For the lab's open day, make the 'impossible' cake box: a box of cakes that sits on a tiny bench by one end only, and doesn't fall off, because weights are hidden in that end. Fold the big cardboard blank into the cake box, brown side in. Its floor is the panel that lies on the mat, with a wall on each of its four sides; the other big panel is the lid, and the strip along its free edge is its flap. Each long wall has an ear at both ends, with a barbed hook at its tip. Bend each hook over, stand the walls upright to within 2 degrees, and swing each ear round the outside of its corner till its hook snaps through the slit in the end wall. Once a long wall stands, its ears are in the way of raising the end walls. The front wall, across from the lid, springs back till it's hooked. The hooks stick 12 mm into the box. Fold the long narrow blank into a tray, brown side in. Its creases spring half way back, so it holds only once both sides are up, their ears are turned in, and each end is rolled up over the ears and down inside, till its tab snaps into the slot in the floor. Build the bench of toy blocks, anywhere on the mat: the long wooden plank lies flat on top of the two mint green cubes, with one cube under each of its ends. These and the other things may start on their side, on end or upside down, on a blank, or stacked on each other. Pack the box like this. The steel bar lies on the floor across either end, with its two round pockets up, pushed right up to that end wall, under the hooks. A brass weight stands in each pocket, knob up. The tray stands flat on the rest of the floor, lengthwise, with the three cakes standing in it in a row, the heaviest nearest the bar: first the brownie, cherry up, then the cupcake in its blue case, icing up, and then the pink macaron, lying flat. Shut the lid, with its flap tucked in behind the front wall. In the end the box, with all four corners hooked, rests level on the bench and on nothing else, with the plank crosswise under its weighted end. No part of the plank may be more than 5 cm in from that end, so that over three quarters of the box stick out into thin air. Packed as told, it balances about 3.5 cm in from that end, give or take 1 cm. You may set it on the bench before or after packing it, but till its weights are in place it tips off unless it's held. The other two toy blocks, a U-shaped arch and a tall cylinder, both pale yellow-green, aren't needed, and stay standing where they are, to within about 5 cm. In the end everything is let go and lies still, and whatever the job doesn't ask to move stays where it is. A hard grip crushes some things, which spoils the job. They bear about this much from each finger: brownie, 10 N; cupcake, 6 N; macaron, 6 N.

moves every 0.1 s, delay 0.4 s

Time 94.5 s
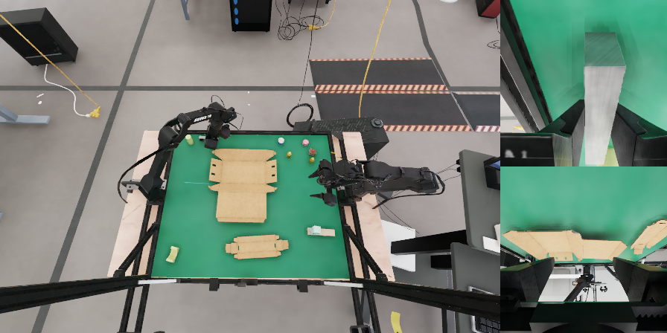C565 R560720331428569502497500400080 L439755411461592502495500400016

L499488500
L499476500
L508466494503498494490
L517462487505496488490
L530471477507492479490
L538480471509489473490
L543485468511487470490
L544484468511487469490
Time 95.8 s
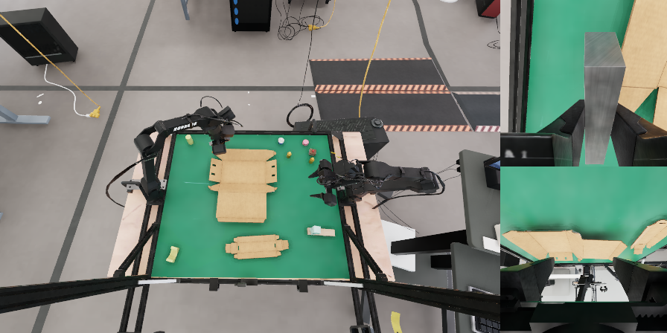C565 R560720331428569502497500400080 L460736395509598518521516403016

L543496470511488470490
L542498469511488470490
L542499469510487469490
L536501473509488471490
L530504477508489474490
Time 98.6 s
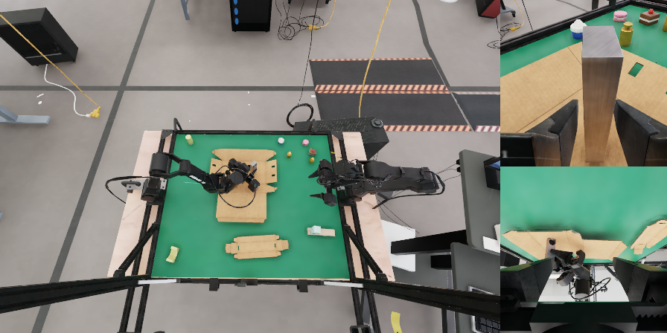C565 R560720331428569502497500400080 L501744365566537566570501429029

R449502532502521519491 L453490488502523497511
R447505533502522520489 L448490489503529496516
R447504533503522520494 L446488489503530496511
R448506534503522519491 L455491491502524497512
R448504534502523520494 L466493493502519498506
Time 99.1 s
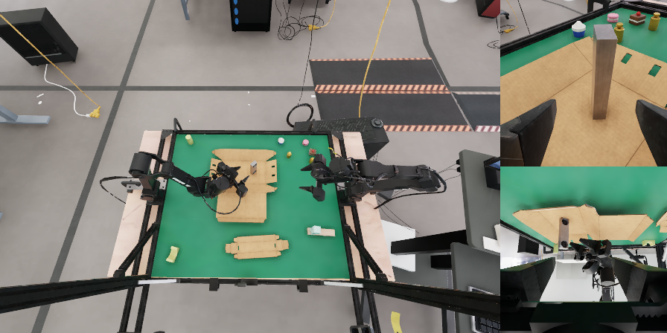C565 R546714340420557518479500402075 L487738356573536559563501422061

R450505532502522520492 L483497496501510499500
R452505531502521519494 L494499499500503499500
R463503524502516515494
R472502517501511511500
R486501509500506506500
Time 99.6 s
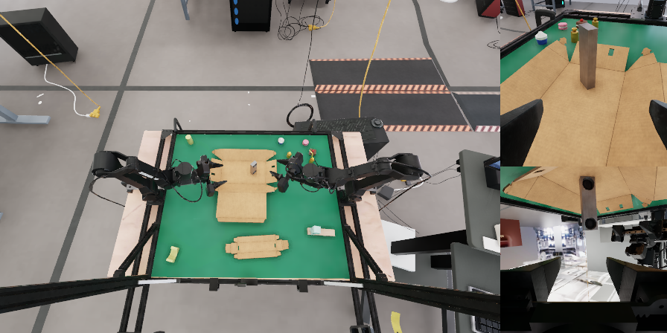C565 R517719358420526555441490420060 L465733352592530523524501403079

R496500503
hold
hold
hold
R494504499498500491500
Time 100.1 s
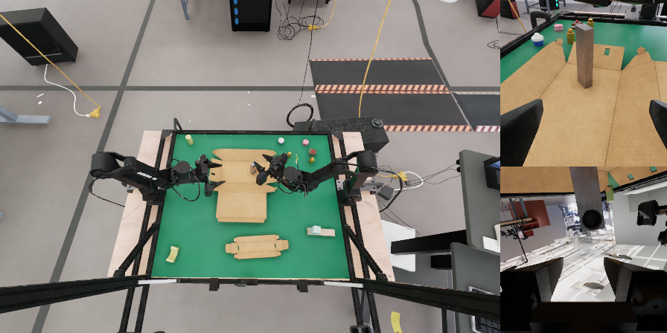C565 R505720366428512569431482430055 L465733352593529524525501403079

R489508498495501483500
R485511497493502477500
R485513497492503475500
R490515498495502485500
R496519499498501495500
R499522499
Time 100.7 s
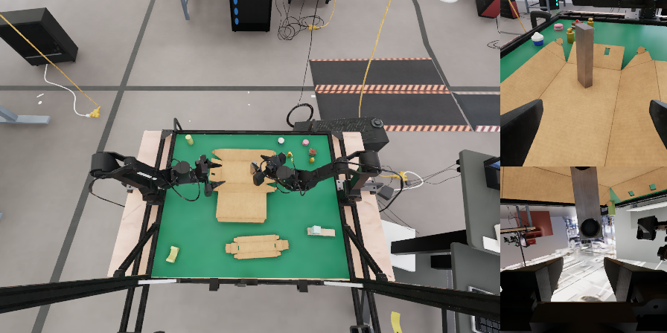C565 R503722365432526568428490432055 L465733352593529524525501403079

R500521500
R500523501
R500523501
R500522500
R500521500
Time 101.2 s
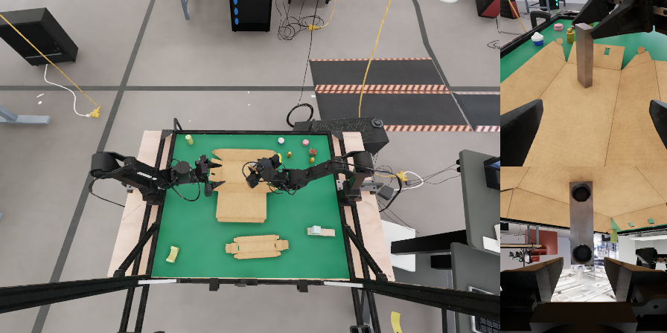C565 R499733364439542568425499434055 L465733352593529524525501403079

R500512500500500500463
R500504500500500500463
R500499500500500500476
R500500500500500500489
R500500500500500500489
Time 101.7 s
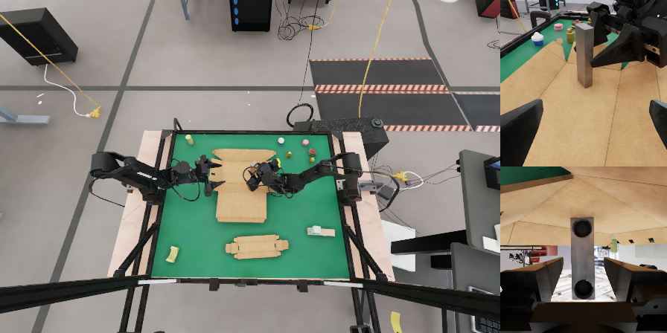C565 R499742364439542568425499434049 L465733352593529524525501403079

R500499500500500500489
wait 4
R500488500
R500477500
R502479501492503498490
R503486501483506495490
R506498501475509492490
R507506500472510490490
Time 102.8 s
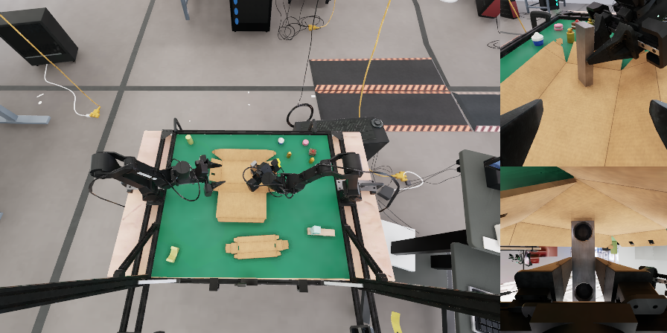C565 R500739364440543567425500433030 L465733352593529524525501403079

R507509500470511490490
R507509500470511490490
R507508500471511490490
R507508499471511490490
R508508499470511489490
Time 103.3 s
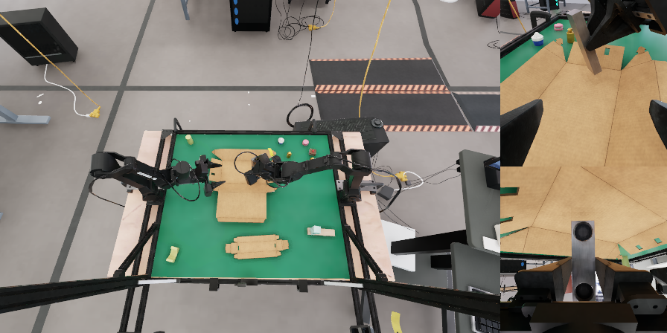C565 R502738364455571554416488447030 L465733352593529524525501403079

R508508499470511489490
R507507499470511490490
R507508498470511490490
R508507498470511490490
R509507498470511489490
